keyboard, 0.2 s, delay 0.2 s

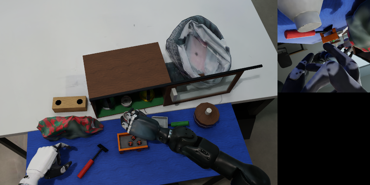R -36 868 355, -50 77 39, -86 -41 -30, 43, tips -75 83 153, -81 143 162, -83 101 130, -110 121 131, -97 103 84. L -238 882 218, 90 38 22, -9 -32 94, 40, tips 66 92 155, 70 152 161, 74 111 130, 101 133 132, 88 112 84. Camera 957, 0 89 46, 100 0 0

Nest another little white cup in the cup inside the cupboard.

R> f5 w25 i3 l4 x16 L> x2
